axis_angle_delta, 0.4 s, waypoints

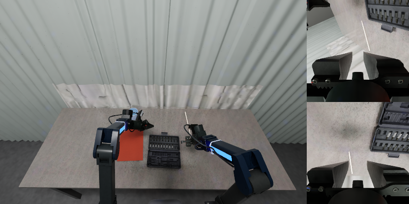R 363 -199 161, 47 -2 -88, 1 100 -1, 39. L 456 61 200, 18 -87 -46, 30 50 -82, 22. Camera -56 67 1016, 67 -2 -74, -3 -100 0

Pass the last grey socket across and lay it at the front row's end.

right position: 0.2 0.4 0.3; rotation: 0.34 -0.59 0.73 1.0; gripper: 4.0
left position: 0.0 0.0 0.0; gripper: 2.2
